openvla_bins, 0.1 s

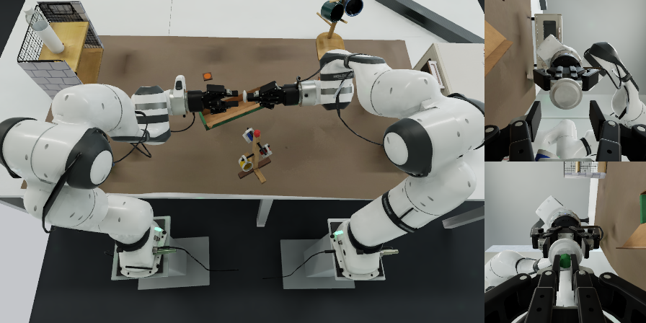R 30 -223 1026, -100 7 -3, 0 41 91, 14. L -22 -217 1024, 100 -6 3, 0 -40 -91, 56. Camera 1079, 0 -40 -92

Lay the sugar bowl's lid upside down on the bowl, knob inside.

128 128 128 128 128 128 0 128 128 128 128 128 128 163
